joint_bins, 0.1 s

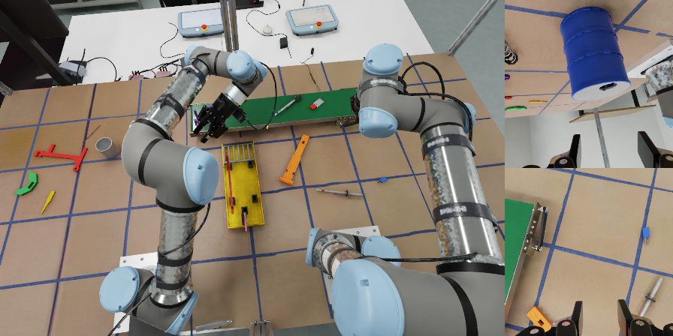R joints 73 -109 113 -105 -101 59, 406 -413 304, 7 -24 -97, -97 -26 -1, 35. L joints -116 -135 -53 -143 118 24, 477 138 236, -50 73 -46, -86 -48 16, 54. Camera -36 -11 1019, 42 -3 -91, -11 -99 -2

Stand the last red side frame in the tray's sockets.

128 128 128 128 128 128 98 145 135 118 141 113 139 158
